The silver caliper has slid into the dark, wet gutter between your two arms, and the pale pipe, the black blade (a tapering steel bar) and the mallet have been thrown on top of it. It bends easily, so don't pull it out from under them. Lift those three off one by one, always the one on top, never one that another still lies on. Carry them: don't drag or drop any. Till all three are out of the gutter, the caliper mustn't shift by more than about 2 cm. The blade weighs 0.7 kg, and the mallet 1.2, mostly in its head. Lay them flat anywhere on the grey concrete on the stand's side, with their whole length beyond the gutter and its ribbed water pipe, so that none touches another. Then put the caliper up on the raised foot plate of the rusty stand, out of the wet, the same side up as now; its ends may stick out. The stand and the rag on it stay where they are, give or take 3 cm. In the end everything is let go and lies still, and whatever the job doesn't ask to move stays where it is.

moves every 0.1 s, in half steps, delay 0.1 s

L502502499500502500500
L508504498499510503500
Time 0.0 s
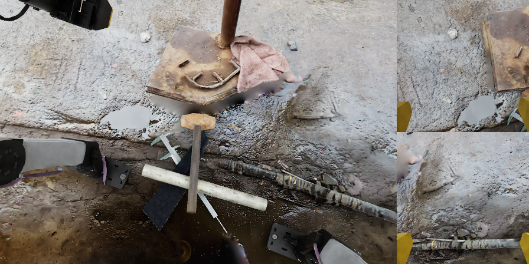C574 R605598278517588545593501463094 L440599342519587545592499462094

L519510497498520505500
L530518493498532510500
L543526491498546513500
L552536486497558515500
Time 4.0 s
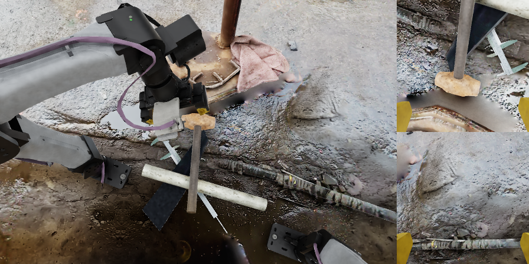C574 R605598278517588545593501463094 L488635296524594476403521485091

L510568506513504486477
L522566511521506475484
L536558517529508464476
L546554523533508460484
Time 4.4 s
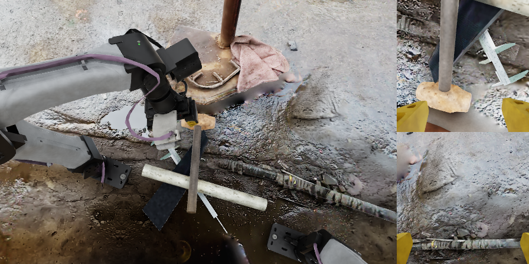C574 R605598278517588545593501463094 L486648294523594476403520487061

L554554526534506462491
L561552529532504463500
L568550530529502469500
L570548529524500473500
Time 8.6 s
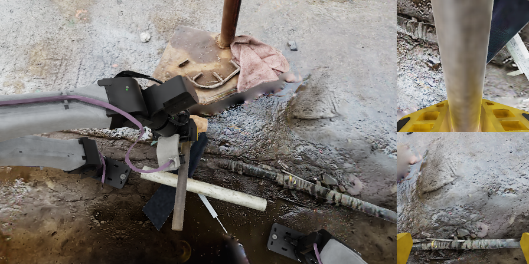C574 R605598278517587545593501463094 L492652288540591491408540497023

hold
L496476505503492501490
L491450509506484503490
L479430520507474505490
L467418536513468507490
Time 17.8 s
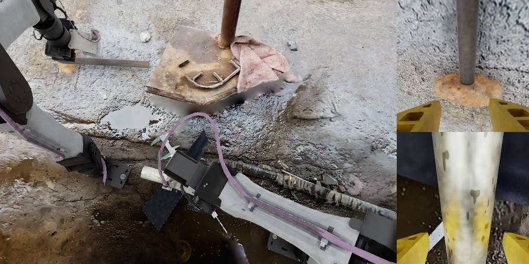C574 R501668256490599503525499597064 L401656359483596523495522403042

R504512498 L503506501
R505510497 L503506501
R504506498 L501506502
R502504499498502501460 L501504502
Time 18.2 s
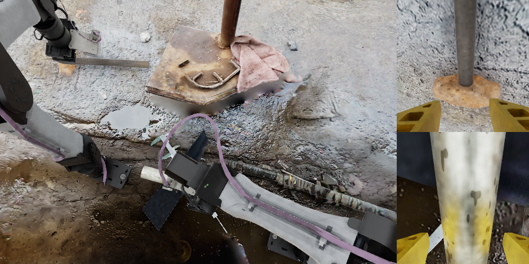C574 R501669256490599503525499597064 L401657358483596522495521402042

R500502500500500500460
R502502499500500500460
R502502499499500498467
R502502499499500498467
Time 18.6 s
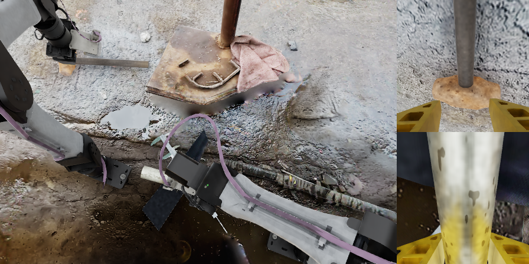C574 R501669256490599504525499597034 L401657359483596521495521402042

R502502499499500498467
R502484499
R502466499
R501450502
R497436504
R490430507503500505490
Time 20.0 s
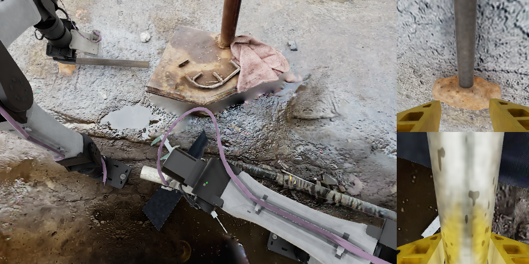C574 R503662255494600501526501597034 L402657359484596522495521402042

R489448508506500511490
R489454508506500511490
R489456508506500511490
R487458509506500511490
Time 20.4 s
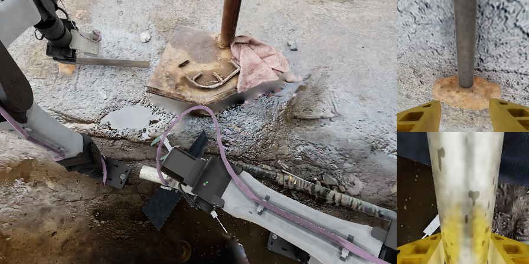C574 R503660255495600501526501597034 L402657359484596522495521402042

R487458509506500511490
R487462509506500511490
R491476505504500507490
R498494501
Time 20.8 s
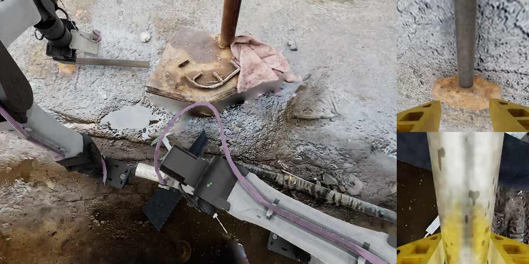C574 R501655256490599503526499597034 L402657359484596522495521402042

R501504497
R502506499
R500504500
R500504500
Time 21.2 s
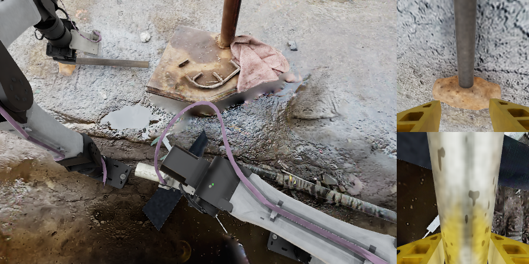C574 R501654256490599503526499597034 L402657359484596522495521402042

R499504498
R499504498
R500504500
R500504500
R500504500
R500504500
R523504510
R547504520499500498490
R570504531498500496490
R581496534500500496490
R582492531
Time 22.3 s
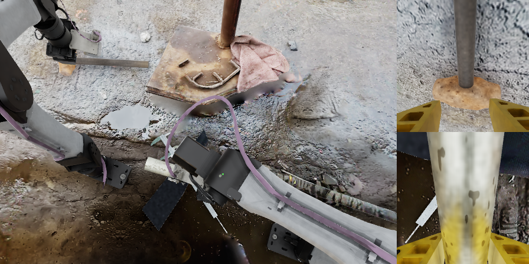C574 R508656260492600503528500596034 L402657359484596522495521402042

R582492527500494496490
R586496525496492493490
R585498523495492491490
R586500522495492491490
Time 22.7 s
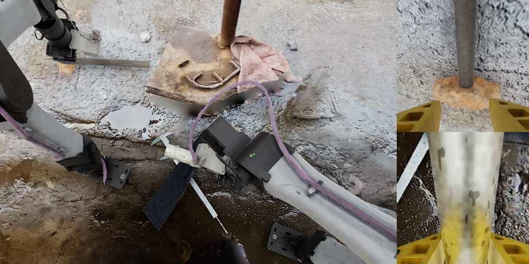C574 R520655267493600503531499595034 L402657359484596522495521402042

R587500519495492491490
R587498519495492491490
R587498519495492491490
R587498519497490490490
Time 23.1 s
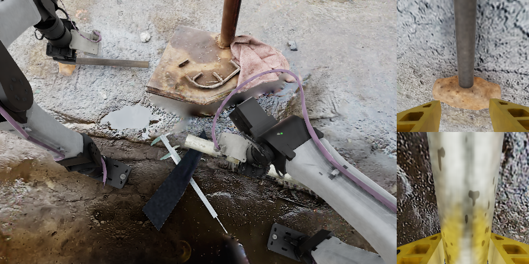C574 R533655273496600502532500595034 L402657359484596522495521402042

R589498519496490488490
R586498518497490490490
R587498519495492491490
R585500520496492493490
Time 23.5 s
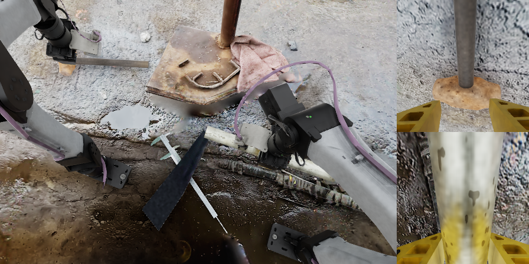C574 R546655279498600502533499594034 L402657359484596522495521402042

R585502523496492493490
R582506527495490496490
R579510530495490496490
R576518532496490497490
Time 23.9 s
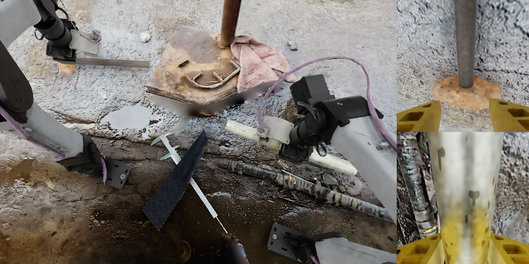C574 R559656283500600501535499594034 L402657359484596522495521402042

R574522533498490496490
R567536532499490498490
R559542530501490497490
R539534522501492497490
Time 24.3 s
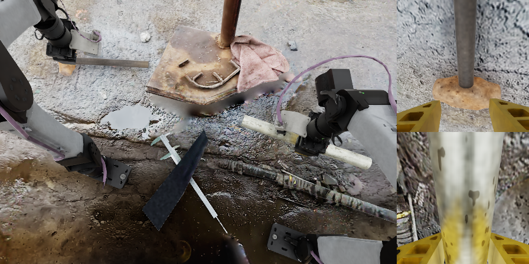C574 R571660288500600499535501594034 L402657359484596522495521402042

R523538513501492497490
R514540504499494498490
R512546498496496497490
R511538492495496498490
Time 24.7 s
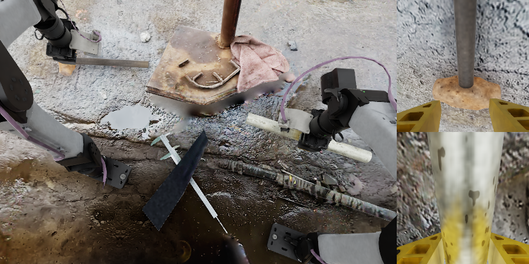C574 R574665292500600502533498595034 L402657359484596522495521402042

R509534491495498498490
R508530489
R507532487
R508528485493498499490
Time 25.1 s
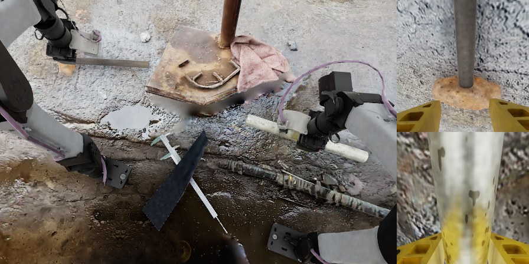C574 R575669292500600503532498595034 L402657359484596522495521402042

R506526486495498498490
R507526487495498498490
R506528486495498498490
R505528484493498499490
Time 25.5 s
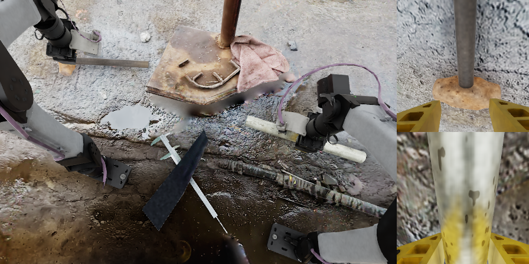C574 R575671292500600503532497595034 L402657359484596522495521402042

R505522484493498499490
R505518484493498499490
R505514484493498499490
R505514484493498499490
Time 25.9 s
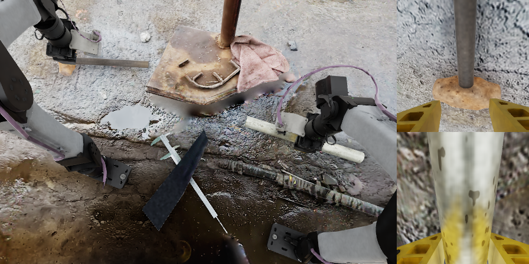C574 R575673292500600503532497595034 L402657359484596522495521402042

R504514482492500498490
R504514482492500498490
R504510482493500499490
R505506488
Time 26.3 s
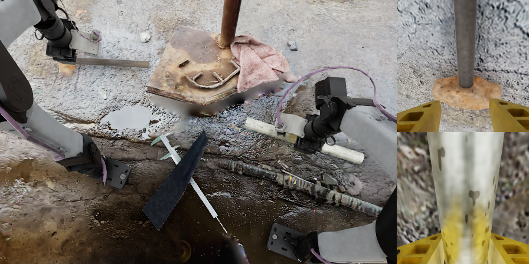C574 R575674291500600502532498595034 L402657359484596522495521402042

R503502494
R502500495
R497500495
R497500495
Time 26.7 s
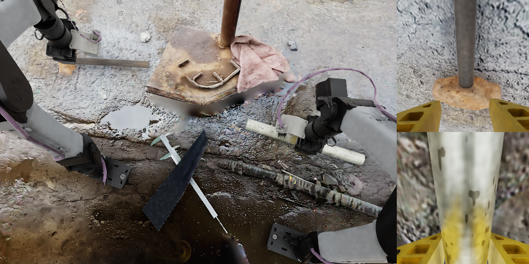C574 R576674291501600501532499595034 L402657359484596522495521402042

R497500495
R498500496
hold
hold
hold
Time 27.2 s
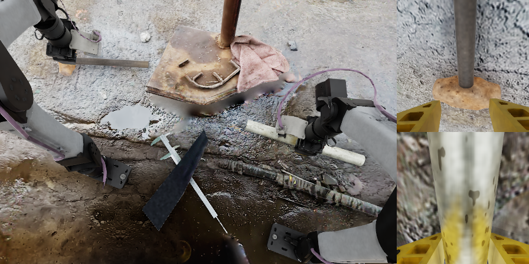C574 R576675290501600500532500595034 L402657359484596522495521402042

hold
R500500500500500500531
R500500500500500500531
R500500500500500500527
hold
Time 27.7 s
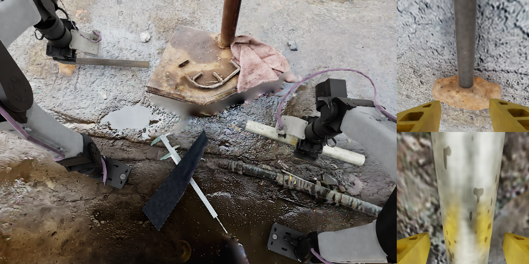C574 R576675290501600500532500595063 L402657359484596522495521402042

hold
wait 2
R500474500
R500450500
R500422504502498499500
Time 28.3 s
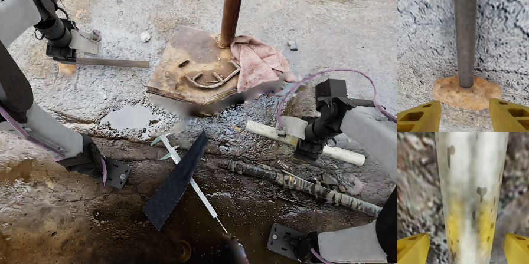C574 R576674289501600498532501595064 L402657359484596522495521402042

R500402509504496500500
R490398503504488498507
R479404491499482498507
R459418479496476497509
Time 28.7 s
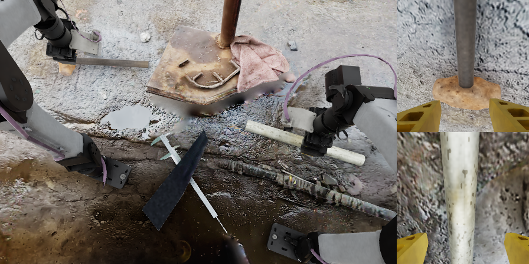C574 R576661292501600501530499595068 L402657359484596522495521402042

R444428475496474497506
R434440474497472499509
R431446476499472498506
R426456476499470498509
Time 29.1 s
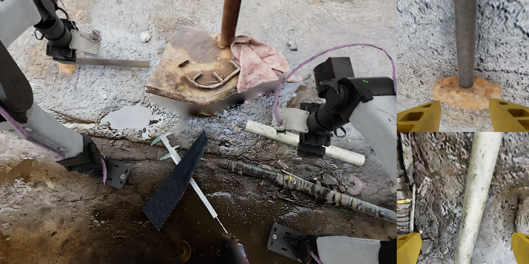C574 R566651289501600499515500599080 L402657359484596522495521402042

R424460477501470497507
R423468478504470498510
R423470479504470498506
R424474481505470497500
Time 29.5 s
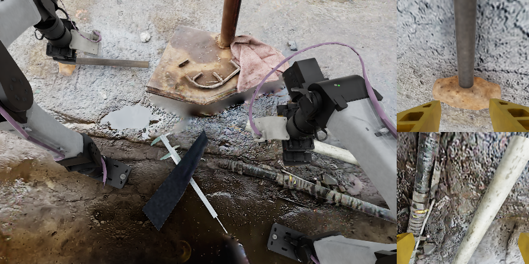C574 R553648285503600498495502600092 L402657359484596522495521402042

R423476482506470499500
R423482482506472499500
R423484482504472498500
R423488482504472498500
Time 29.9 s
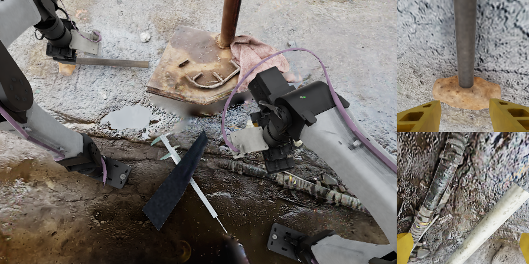C574 R540646281504600499475502597093 L402657359484596522495521402042

R423492482504470498500
R423498478501470497500
R421498479501470497500
R419496480504470498500
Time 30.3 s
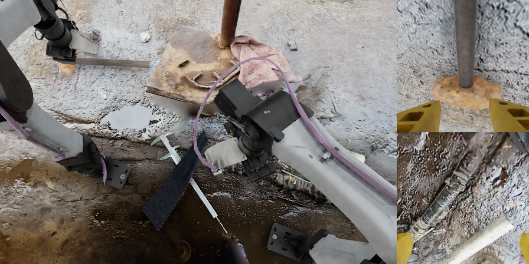C574 R526645276504600501457501590093 L402657359484596522495521402042

R421496479504470498500
R422496476504470498500
R422498476504470498500
R422498476501470497500
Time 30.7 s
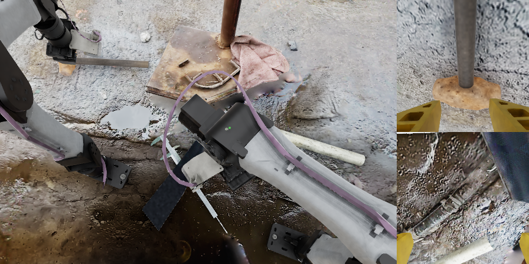C574 R513645272504600503442501581093 L402657359484596522495521402042

R422498473501470497500
R422498473501472497500
R423500470504472498500
R449500481502482499500
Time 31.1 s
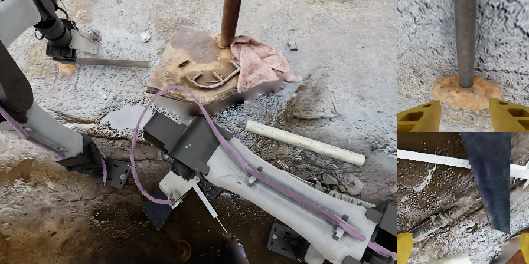C574 R499645267504600504430501571093 L402657359484596522495521402042

R455500483501484497500
R458498484501486497500
R453498484502486499500
R467502484502488499500
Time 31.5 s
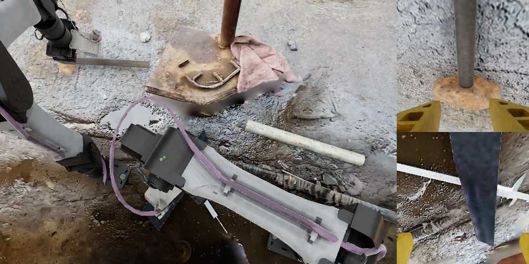C574 R491644264504600505424500565093 L402657359484596522495521402042

R475502486501490497500
R477500492501492497500
R473500492502492499500
R475502491502492499500
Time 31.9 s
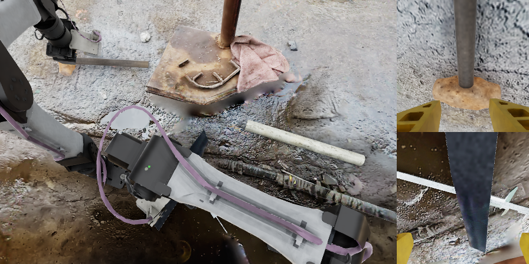C574 R487644262504600505421500561093 L402657359484596522495521402042

R477502492501494497500
R478502493501494497500
R478502493501494497500
R482502491
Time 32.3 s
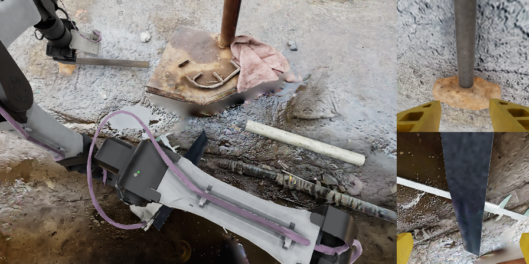C574 R484644260504600505419501558093 L402657359484596522495521402042

R486502494
R492502498
R496502500
R496502500
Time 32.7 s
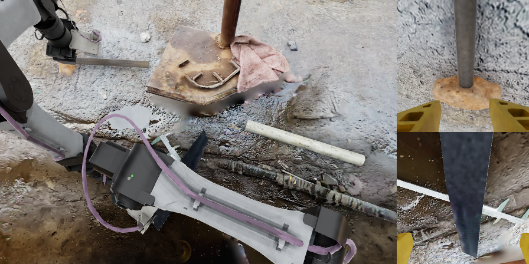C574 R483644259505600505418501557093 L402657359484596522495521402042

R494502501
R494502501
R496502500
hold
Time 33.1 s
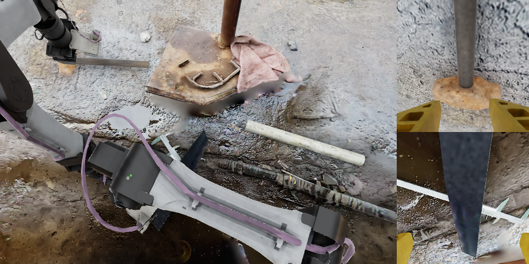C574 R482644259505600505418501557093 L402657359484596522495521402042

hold
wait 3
R501528502499500503500
R505556504500500504500
R507582505498500508500
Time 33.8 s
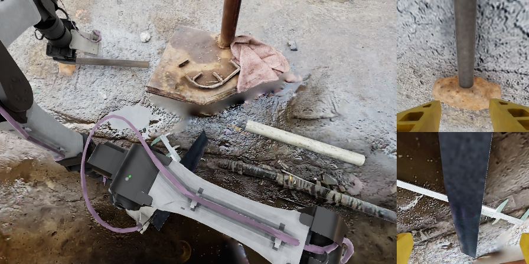C574 R482647259506600505418502557093 L402657359484596522495521402042

R500584509499500514500
R486576512502500521500
R477570517503500523500
R475566518502500521500
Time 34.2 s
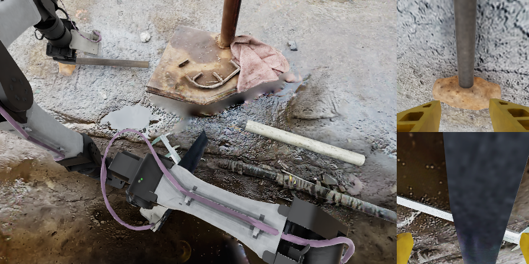C574 R486662258509600503418505557093 L402657359484596522495521402042

R474568516501500520500
R480552513501500515500
R487536509498500510500
R490516507499500507500
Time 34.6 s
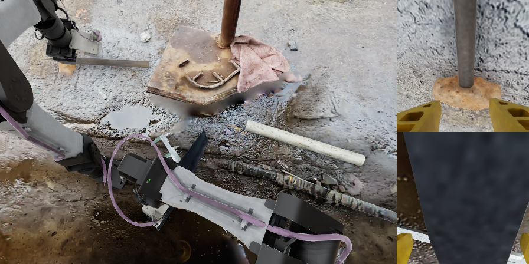C574 R484671259503600505418500557093 L402657359484596522495521402042

R494506506499500507500
R497506504498500505500
R499506503
R501504502
